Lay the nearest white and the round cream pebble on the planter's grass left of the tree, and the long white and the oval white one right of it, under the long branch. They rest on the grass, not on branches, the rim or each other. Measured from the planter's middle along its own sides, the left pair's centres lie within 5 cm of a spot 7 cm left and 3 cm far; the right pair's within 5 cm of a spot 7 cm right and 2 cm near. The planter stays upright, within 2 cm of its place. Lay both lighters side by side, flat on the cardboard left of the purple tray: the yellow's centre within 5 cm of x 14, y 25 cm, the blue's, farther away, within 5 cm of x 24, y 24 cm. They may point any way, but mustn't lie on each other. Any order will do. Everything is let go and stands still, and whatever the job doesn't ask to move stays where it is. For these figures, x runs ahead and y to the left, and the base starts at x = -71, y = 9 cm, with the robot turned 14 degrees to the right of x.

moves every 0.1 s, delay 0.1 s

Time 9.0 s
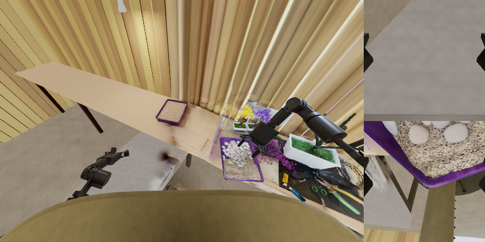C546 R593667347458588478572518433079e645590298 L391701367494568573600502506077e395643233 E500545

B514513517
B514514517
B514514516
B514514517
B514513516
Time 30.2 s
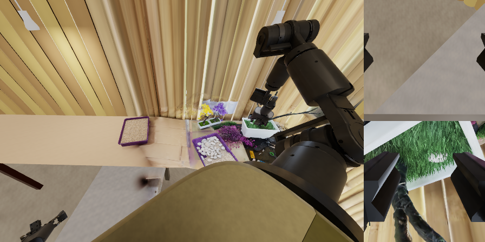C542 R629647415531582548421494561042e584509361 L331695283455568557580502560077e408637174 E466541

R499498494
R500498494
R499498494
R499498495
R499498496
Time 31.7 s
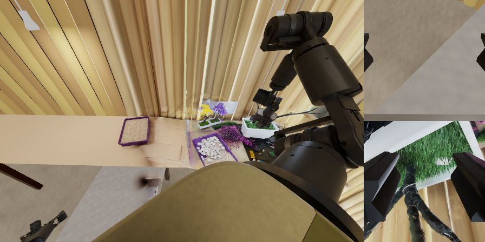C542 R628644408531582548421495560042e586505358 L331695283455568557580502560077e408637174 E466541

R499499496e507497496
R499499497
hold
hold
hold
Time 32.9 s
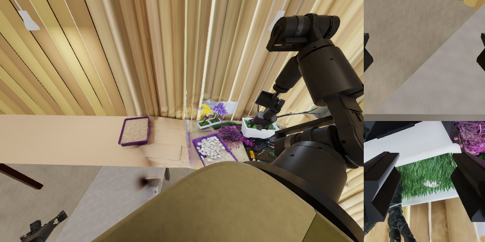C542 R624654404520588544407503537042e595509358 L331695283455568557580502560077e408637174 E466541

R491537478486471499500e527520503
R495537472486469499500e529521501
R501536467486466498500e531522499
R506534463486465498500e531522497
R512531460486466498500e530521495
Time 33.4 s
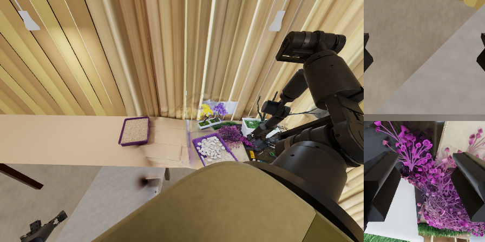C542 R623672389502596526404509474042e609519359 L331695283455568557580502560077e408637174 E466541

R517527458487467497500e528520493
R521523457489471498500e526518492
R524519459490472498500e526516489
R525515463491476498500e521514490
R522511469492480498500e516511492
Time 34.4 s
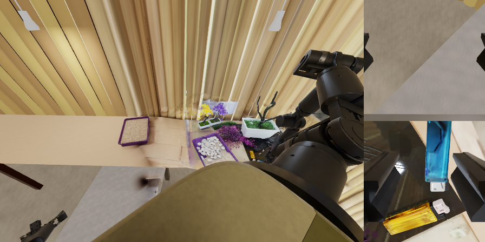C542 R639686362499600501443500418042e626530353 L331695283455568557580502560077e408637174 E466541

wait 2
R499505497
R498510494
R498510494
R499510495
R499512497
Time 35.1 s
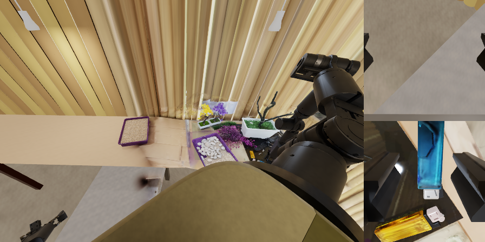C542 R638690360499600501443500418042e626533354 L331695283455568557580502560077e408637174 E466541

R500509498
R500506498
R500505499
R500504500
R500501500500499500495
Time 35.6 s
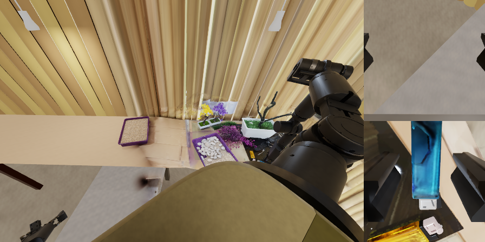C541 R638693360499600500443500418042e626536355 L331695283455568557580502560077e408637174 E466541

R500498500500499500495
R500498501500500500495
R500499501500500500492
R500500500500500500492
R500500500500500500492
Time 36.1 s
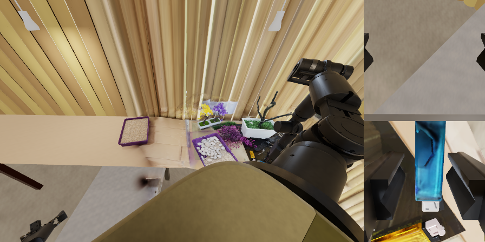C541 R639693360500600501443500418027e626536355 L331695283455568557580502560077e408637174 E466541

R500500500500500500492
R500500500500500500492
R500500500500500500492
R500500500500500500492
R500500500500500500495
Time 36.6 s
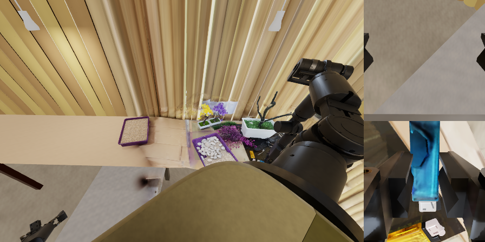C541 R639693360500600501443500418019e626536355 L331695283455568557580502560077e408637174 E466541

R500500500500500500495
R500496500500500500506
R500492500
R496473501
R492456503
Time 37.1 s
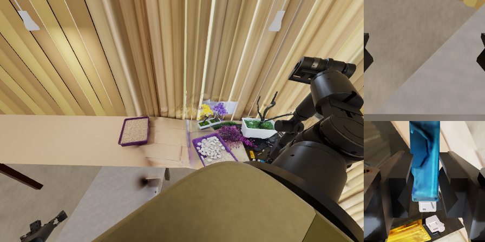C542 R638688359500600500443500418019e624530354 L331695283455568557580502560077e408637174 E466541

R486451508
R481452509
R476455510
R472457511
R483475507
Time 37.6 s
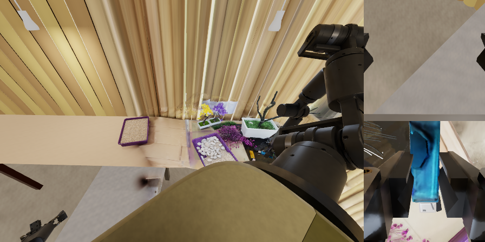C542 R627664362499600500443500418019e617511350 L331695283455568557580502560077e408637174 E466541

R496493503
hold
hold
hold
R498499505e497500502
R492498518501498499500e490500506
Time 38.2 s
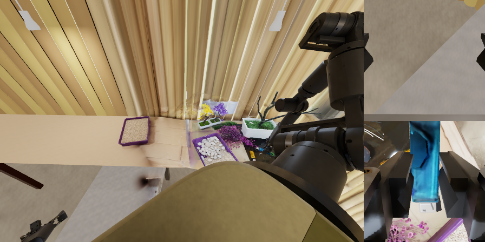C542 R626662363499600500443500418019e612507350 L331695283455568557580502560077e408637174 E466541

R482496534501496498500e481500511
R470495549501494498500e472501516
R456495559502493498500e464504520
R441498562502492497500e457508522
R426501561502491497500e451513523
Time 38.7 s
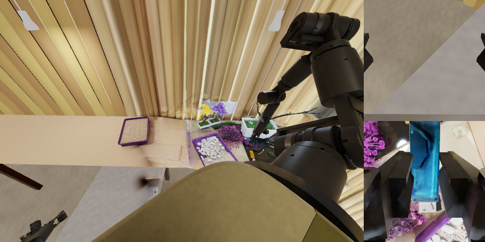C542 R606659389503600504451505413019e597509357 L331695283455568557580502560077e408637174 E466541

R411506554501491498500e446519523
R398511543500493498500e443525521
R389516529500495499500e442530518
R386520514500496500500e443534513
R387523498499498501500e446537509
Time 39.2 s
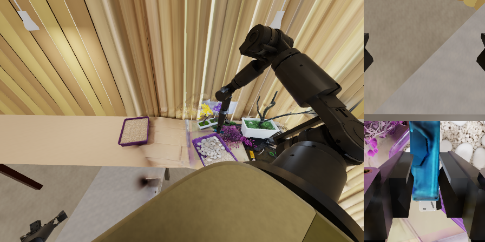C542 R551665409504600506459507409019e569522366 L331695283455568557580502561077e408637174 E466541

R393524486498500502500e449538504
R405523477498502503500e455537500
R420520472497503502500e462533497
R436517472497504502500e469529495
R454513476498504502500e478521495
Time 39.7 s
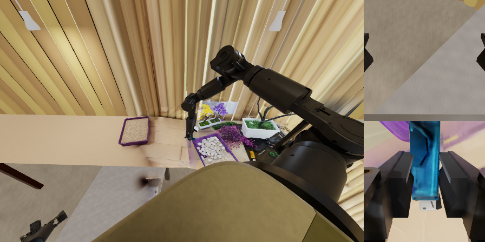C542 R505675397500600502454501411019e548538367 L331695283454568557579502561077e408637174 E466541

R474508485e487513497
R491503495e495506499
hold
hold
hold
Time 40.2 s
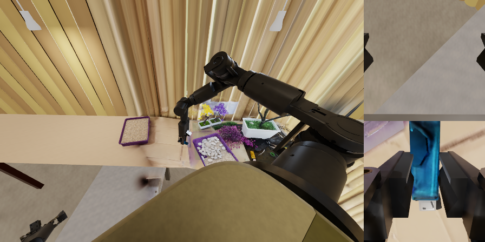C542 R499677393499600501453500412019e543543366 L331695283455568557580502560077e408637174 E466541

hold
R500506499
R500512500
R500514500
R500509500
R500509499
R499512500
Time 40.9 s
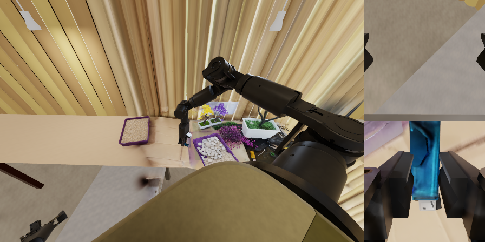C542 R499683393499600501452500412019e542547366 L331695283455568557580502561077e408637174 E466541

R500514499
R500509499
R500509500
R500513500
R500512499
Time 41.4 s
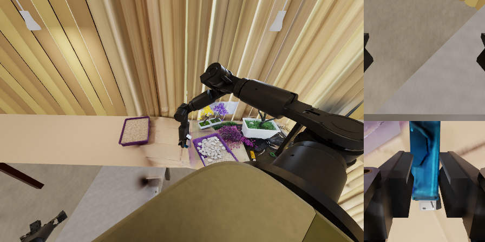C542 R499689393499600501452500412019e541551366 L331695283455568557580502561077e408637174 E466541

R500507500
R500504500
R500504500
R500504500
R500502500499500500515
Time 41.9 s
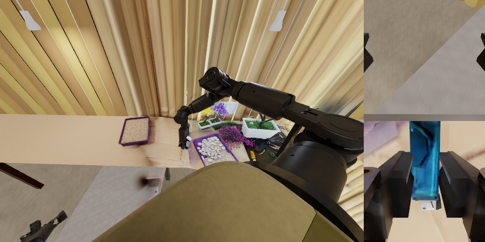C542 R499692393500600501452500412019e541554366 L331695283455568557580502561077e408637174 E466541

R499500500499500500514
R500500499500500500512
hold
hold
hold
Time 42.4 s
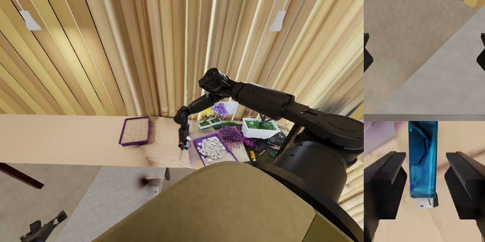C542 R499692393499600500452500412032e541554366 L331695283455568557580502561077e408637174 E466541

hold
R500496500
R500492500
R501472501
R504454501
R507446504500500500495
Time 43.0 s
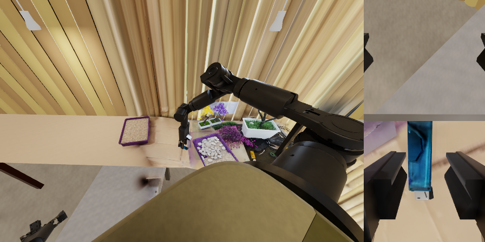C542 R499681393499600500453500412032e543547366 L331695283455568557580502561077e408637174 E466541

R511447504500500500495
R507469503501501500495
R502491502
hold
hold
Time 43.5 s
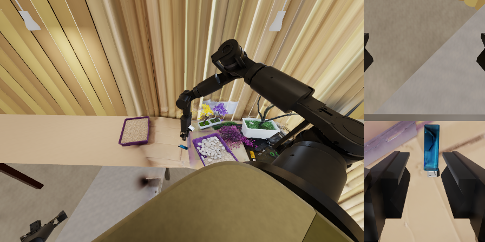C542 R502667395499600501452501412026e549533366 L331695283455568557580502561077e408637174 E466541

hold
R508501495498505501500e507497502
R525501483495516502500e522488504
R538501472493524502500e533482505
R532499476495520502500e529485503
R514499489498508501500e514493501
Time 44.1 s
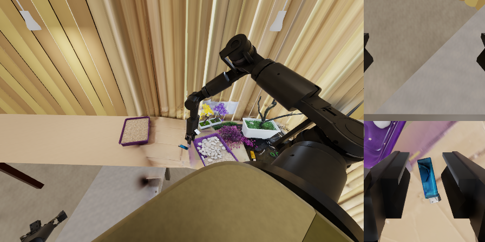C542 R515669385496600493430492429026e556530367 L331695283455568557580502560077e408637174 E466541

R502499499
hold
hold
hold
R512504498500501498500e502500501
R540513491500501493500e508499502
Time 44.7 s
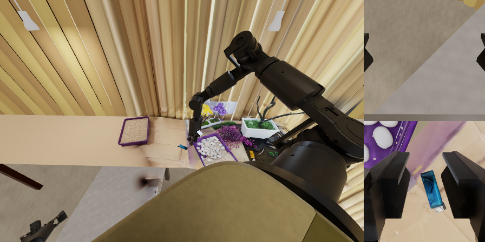C542 R516669384497600493429493430026e560529368 L331695283455568557580502561077e408637174 E466541

R571520480501501488500e514498502
R589521469500501486500e519497502
R589516461498501488500e519497502
R573510461498501491500e517497501
R546505472498500494500e511499501
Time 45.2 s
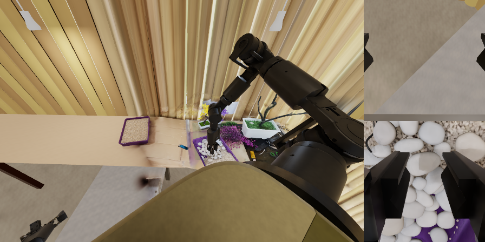C542 R558678368518598491427508432026e567528369 L331695283455568557580502560077e408637174 E466541

R517501488e504500500
R503500498
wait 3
R499501500
R499503501
R499503501
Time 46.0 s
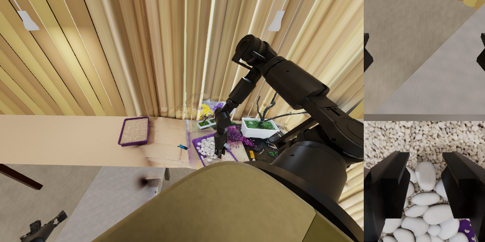C542 R562678366520598491428509432026e569528369 L331695283455568557580502560077e408637174 E466541

R499503501
R499503501
R498503501
R498503500
R499503500
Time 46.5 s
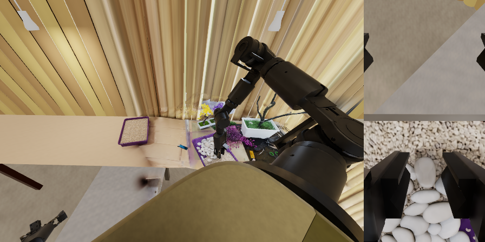C542 R562680367520598491427508432026e568529369 L331695283455568557580502560077e408637174 E466541

R499504501
R499504501
R498503501
R498503501
R499503501
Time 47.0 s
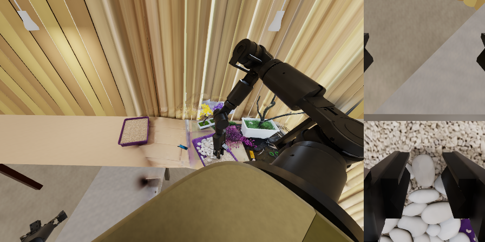C542 R561681367520598491427508432026e567530370 L331695283455568557580502560077e408637174 E466541

R500504501
R499504500
R499502500
R500502500
R500503500
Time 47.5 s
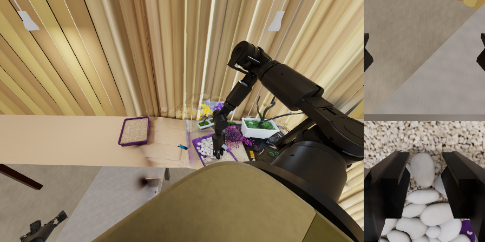C542 R561683367520598491428508432026e567532370 L331695283455568557580502560077e408637174 E466541

R500503500
R500503501
R500504501
R500503500
R500502500
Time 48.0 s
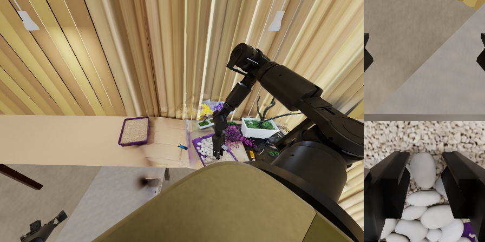C542 R561684367520598491428508432026e566533371 L331695283455568557580502560077e408637174 E466541

R500502500
R500502500
R500502500
R499502500
R500500500
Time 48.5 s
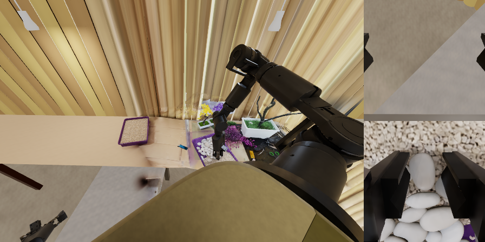C542 R561685367520598491427509432026e566534371 L331695283455568557580502560077e408637174 E466541

hold
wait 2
R500501500
R500502500
R499501500500500500495
R499501500500500500495
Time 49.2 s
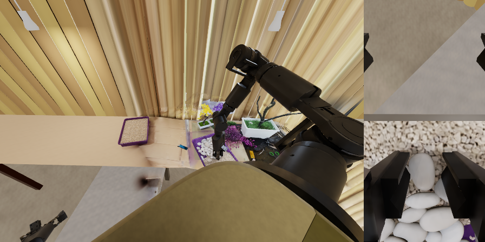C542 R561685367520598491427509432025e566534371 L331695283455568557580502560077e408637174 E466541

R500501500500500500492
R501499500500500500492
R500498500500500500492
R500497500500500500493
R500498500500500500494
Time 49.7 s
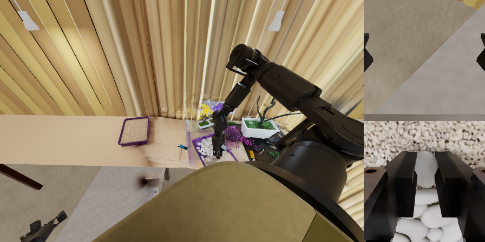C542 R561685368520598491427509432014e566533371 L331695283455568557580502561077e408637174 E466541

R500499500500500500495
R500500500500500500495
R500496500500500500506
R500492500
R505472501501500500500
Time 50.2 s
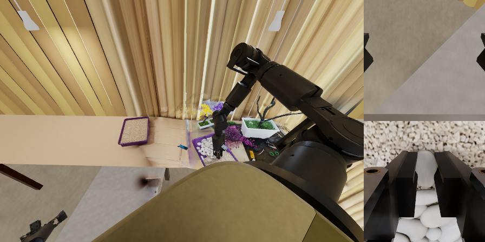C542 R561683368520598491427509432013e569529369 L331695283455568557580502560077e408637174 E466541

R509453502502500501500
R515448506504499502500
R520450507505499502500
R527453508505499501500
R531456508505500501500
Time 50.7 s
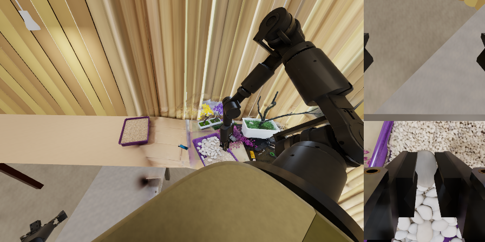C542 R570658370518598497429511431014e584510360 L331695283455568557580502560077e408637174 E466541

R535459509506500502500
R537461510506500502500
R539465511505500502500
R541467511505500502500
R524481506503500502500
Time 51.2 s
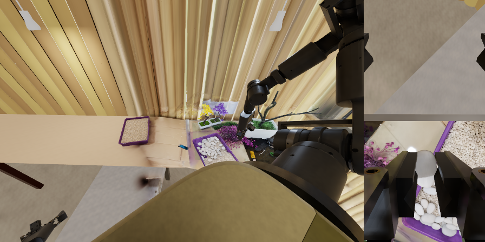C542 R591638375516599507430516431014e605497344 L331695283455568557580502560077e408637174 E466541

R505495502
hold
hold
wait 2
R496504499499501499500
R492508497
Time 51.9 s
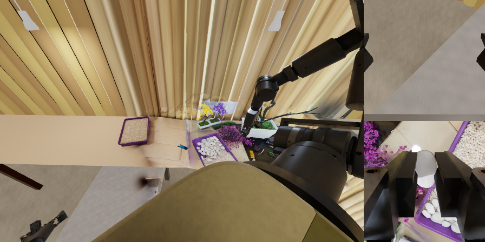C542 R592637375515599507429516432014e610496340 L331695283455568557580502560077e408637174 E466541

R491510496498500500500
R491510496497500500500
R495506497
R495507497
R492509497498500500500
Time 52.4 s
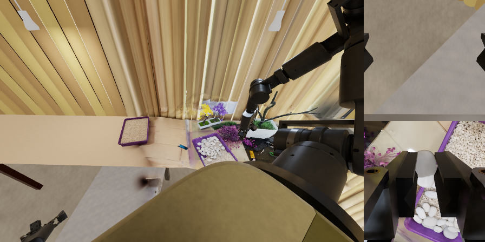C542 R588642374515599504428514432014e606499345 L331695283455568557580502560077e408637174 E466541

R491510496
R490510496498500499500
R491510496497500499500
R491510496
R491510496498500500500
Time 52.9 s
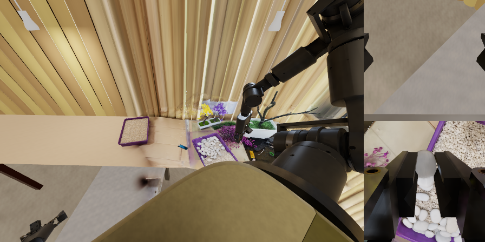C542 R583647371516599500428511432013e600502350 L331695283455568557580502560077e408637174 E466541

R491510496497500500500
R491510497
R491510496498500499500
R491510496497500499500
R491510496
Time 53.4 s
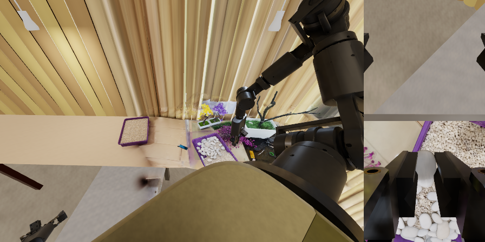C542 R578652370516599495428509431013e594505355 L331695283455568557580502560077e408637174 E466541

R491510496498500500500
R491510496497500500500
R491510496
R491511496498501499500
R491511496497500499500
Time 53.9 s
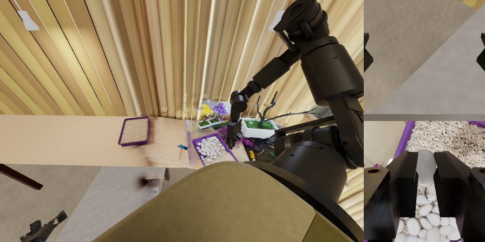C542 R573657367517598492428507431013e589510360 L331695283455568557580502560077e408637174 E466541

R490510496
R491510496498500500500
R491510496497500500500
R491510495
R495506497
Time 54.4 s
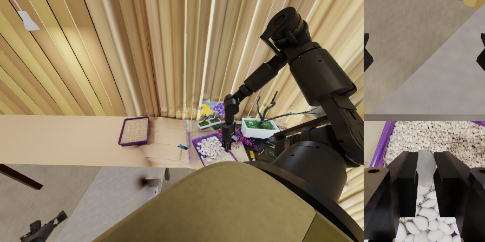C542 R568662365517598487428504431012e584515364 L331695283455568557580502560077e408637174 E466541

R495507498498500499500
R493509497
R492511496498501500506
R492511496498501500500
R491511497498500499500
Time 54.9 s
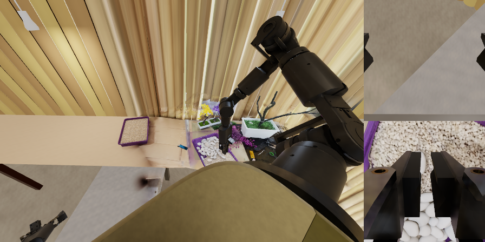C542 R565667364518597484427502432006e580519366 L331695283455568557580502560077e408637174 E466541

R500500500500500500506
R500500500500500500500
R498502500
R499502499500500500496
hold
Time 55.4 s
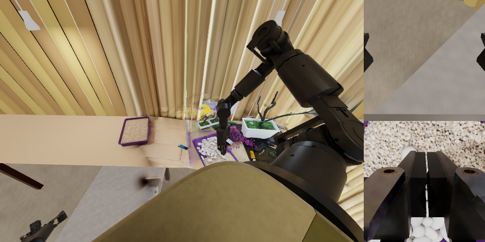C542 R563668364518597484427502432000e578521367 L331695283455568557580502560077e408637174 E466541

hold
R500500500500500500506
hold
R502504501500500500535
R504507502500500501535
R505508502500500501529
R504507502501500501510
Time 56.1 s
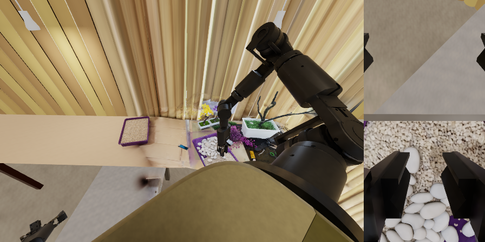C542 R564670364517597484427501432034e578522367 L331695283455568557580502560077e408637174 E466541

R503506502
R503506502501500501500
R503505501
R502504501
R502504501500500501500
